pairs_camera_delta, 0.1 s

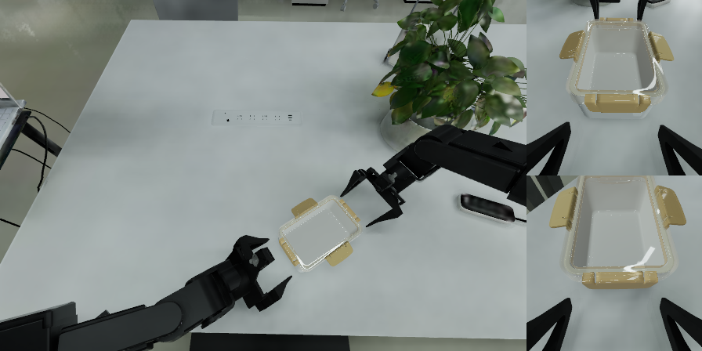R 228 79 568, -66 66 36, -52 -74 42, 87. L 26 182 504, 74 -15 66, 52 75 -41, 86. Base. Camera 593, 0 -49 -87

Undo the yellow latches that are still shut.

R: position x=+1 y=-2 z=+0 rotation rx=+0.2 ry=+0.2 rz=-0.4 grip=+1 | L: position x=+0 y=+2 z=+3 rotation rx=-0.2 ry=-0.3 rz=-0.1 grip=+2 | base forward=+0 left=+0 turn_left=+0.0
